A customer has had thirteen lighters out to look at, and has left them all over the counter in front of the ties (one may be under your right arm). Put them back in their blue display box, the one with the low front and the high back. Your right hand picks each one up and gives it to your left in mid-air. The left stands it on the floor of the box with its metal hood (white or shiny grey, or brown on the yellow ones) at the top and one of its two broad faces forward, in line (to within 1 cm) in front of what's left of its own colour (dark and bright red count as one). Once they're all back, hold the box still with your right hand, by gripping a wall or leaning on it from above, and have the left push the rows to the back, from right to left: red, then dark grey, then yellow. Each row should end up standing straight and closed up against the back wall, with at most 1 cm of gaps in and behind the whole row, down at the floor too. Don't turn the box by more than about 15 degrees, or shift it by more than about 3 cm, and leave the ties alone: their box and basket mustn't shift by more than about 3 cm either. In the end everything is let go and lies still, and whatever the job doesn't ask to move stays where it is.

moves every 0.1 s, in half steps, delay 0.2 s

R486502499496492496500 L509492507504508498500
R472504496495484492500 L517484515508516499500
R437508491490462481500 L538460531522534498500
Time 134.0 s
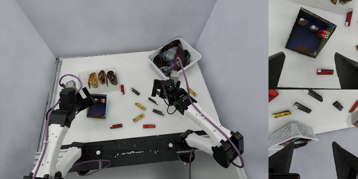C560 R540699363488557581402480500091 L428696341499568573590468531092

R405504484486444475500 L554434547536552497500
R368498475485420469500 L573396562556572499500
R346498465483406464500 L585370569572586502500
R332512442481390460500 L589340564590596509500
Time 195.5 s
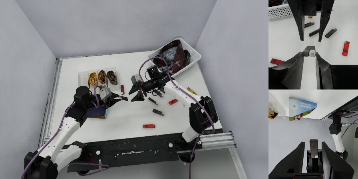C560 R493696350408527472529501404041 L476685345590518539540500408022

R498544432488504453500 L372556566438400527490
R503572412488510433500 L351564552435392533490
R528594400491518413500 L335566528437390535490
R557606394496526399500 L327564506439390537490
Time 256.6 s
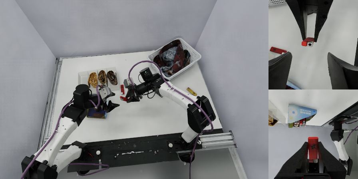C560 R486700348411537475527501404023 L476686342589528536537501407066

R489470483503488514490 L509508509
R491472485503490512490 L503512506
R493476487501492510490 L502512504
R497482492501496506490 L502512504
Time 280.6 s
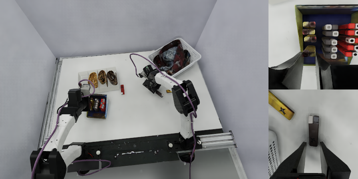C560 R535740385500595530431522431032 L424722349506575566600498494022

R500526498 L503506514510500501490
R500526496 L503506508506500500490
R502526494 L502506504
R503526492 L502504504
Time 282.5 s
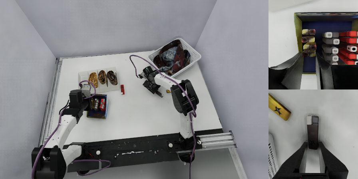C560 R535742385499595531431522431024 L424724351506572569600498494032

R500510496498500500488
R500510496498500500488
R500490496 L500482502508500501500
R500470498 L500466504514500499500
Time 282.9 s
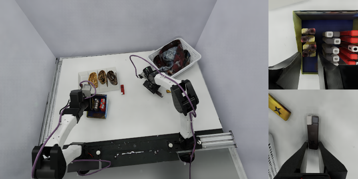C560 R535742385499595531431522431024 L424725351506573568600498494030

R493438491496506506490 L500440504524500500500
R483406485491512511490 L500418506532500499500
R460396471486528525490 L500430504528500500500
R439396459481542537490 L500452502518500500500
R419416435468562547490 L510474503510506501500
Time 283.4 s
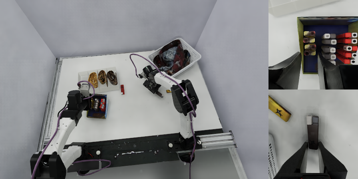C560 R534737384498596527428518432024 L424716351506563577600498493030

R403426418457574555490 L520482504506510500500
R381420408445588560490 L555464509514530501500
R368416403435596561490 L585444513522548502500
R364400402421604558490 L626416509534570503536
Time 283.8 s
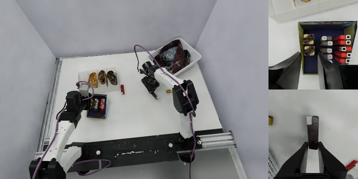C560 R524732376485598514410492457024 L426714351509561579600498490030

R363392404411606553490 L652390507542586503536
R371382411400604544490 L669368492552596502527
R378376418395600537490 L676352481558600501500
R393376431393590527490 L664352462560596499500
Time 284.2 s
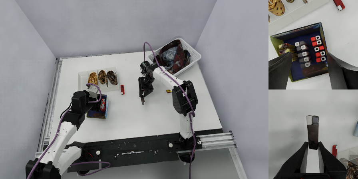C560 R507723365462592493408463510024 L446707351537553577590501456066

R407378440394580521490 L653356447560592497500
R423388455406566514490 L625378450554576497500
R439398463417554511490 L604396459548564496500
R458418472439536509490 L577430486537542495500
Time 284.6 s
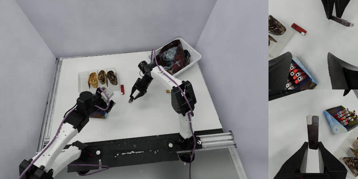C560 R494711357446580473426470560024 L469693345569536562562513423066

R472432480457524506490 L561456509526526496500
R481446484473512506490 L546472524520514496500
R485454487481508506490 L538478525516508495500
R489458487487504507490 L525472518516506495500
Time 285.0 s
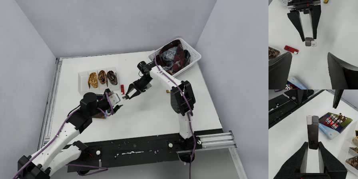C560 R490706356440573466436483575024 L478690343579530553549520415066

R489460487489502507490 L515462511516504495500
R491462487491500507490 L507462509514504495500
R493466489494500505490 L503468506512502497500
R495474492496500504490 L503470506512502497500
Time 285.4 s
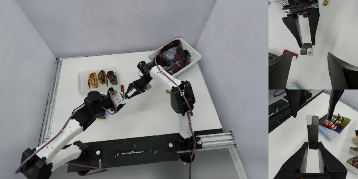C560 R490705355439571464438485577024 L481691345580529552548521415066

R499484494 L503472506512504499500
R500492496 L504474504510502499500
R502494500 L502476504508502499500
R502496502 L504480500506502499500
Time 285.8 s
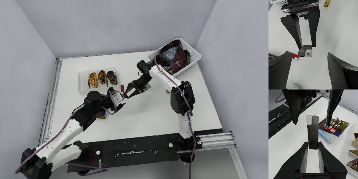C560 R489702354438569462438487577024 L481690345580528553548523415066

R502496502 L502484502
R500496502 L502492498
R502496502
hold
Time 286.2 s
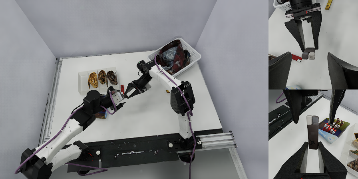C560 R489702354438569462438487577024 L482687346581526553548525416066

hold
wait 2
L500502498498500500460
L500502498498500500460
L498502500498500500460
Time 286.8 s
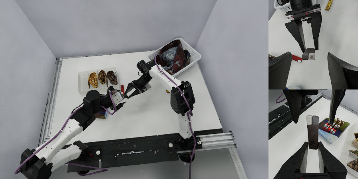C560 R489702354438569462438487577024 L482687346581525553547526416056

L500502500498500500484
L500504500498500500489
L500504498498500500490
L498504500498500500491
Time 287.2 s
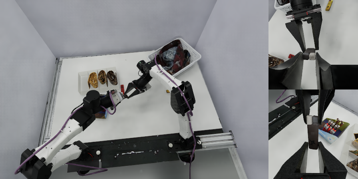C560 R489701354438569462438487577024 L482687346581525553548526416023

L498504500498500500491
R500500500500500500518 L500504500
R500502500500500500518 L502504498
R500502500500500500516 L502504498
L500504500
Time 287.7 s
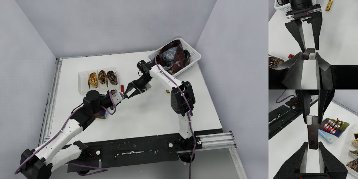C560 R489701354438569462438486577040 L482686346581525553547526416023

R500506500 L498504500
R500506500 L500504500
R500506500 L500504500
R507498507 L500504500
R515490511 L498504500
R525476516 L494506501498498502490
R536468523 L492506503496494502490
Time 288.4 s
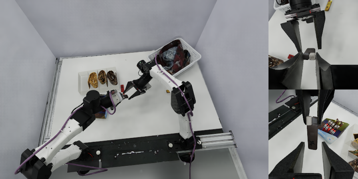C560 R489700354438569463438485577041 L482686346581525553547525416023

R535478517 L463514513482478502490
R527494508492498495500 L436520523470462503490
R516510497490498495500 L391524529455436506490
R508516497490498495500 L359522530447416508490
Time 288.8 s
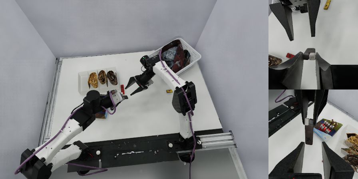C560 R493693357436569466439481577041 L480689346579530554550520416023

R506520500492498495500 L333522510441402507490
R504520500492498495500 L316530491435394507490
R504518502492500495500 L314542466437392509490
R504518502492500495500 L322548449441396509490
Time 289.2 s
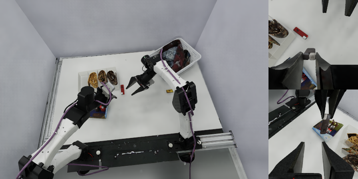C560 R494693357436569465438482576041 L460689349552546572580503440023

R502518504492500495500 L354560446451412510490
R502516504494500498500 L380564450461428509490
R502508504 L420558467475452508490
L451552482485470507490
